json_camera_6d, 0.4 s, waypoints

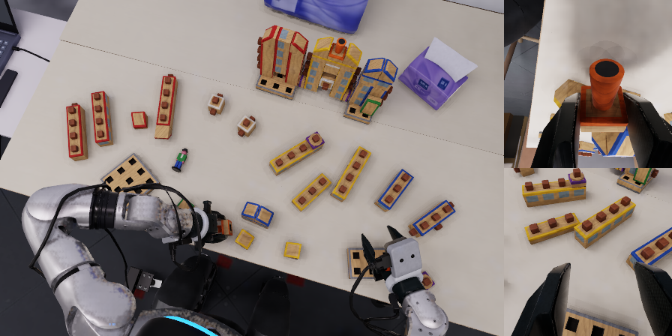R 240 128 737, -22 -66 72, 96 -29 3, 49. L -61 128 819, 49 19 85, -10 -96 27, 31. Camera 857, 0 -29 -96
{"right": {"position": [0.240, 0.128, 0.737], "rotation": [-0.187, -0.693, -0.697, 0.958, -0.287, 0.027], "gripper": 0.049}, "left": {"position": [-0.061, 0.128, 0.819], "rotation": [-0.864, 0.224, 0.450, -0.105, -0.956, 0.274], "gripper": 0.031}}

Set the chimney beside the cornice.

{"right": {"position": [0.244, 0.131, 0.738], "rotation": [-0.168, -0.694, -0.700, 0.965, -0.260, 0.026], "gripper": 0.049}, "left": {"position": [-0.061, 0.128, 0.816], "rotation": [-0.862, 0.228, 0.453, -0.106, -0.954, 0.279], "gripper": 0.000}}
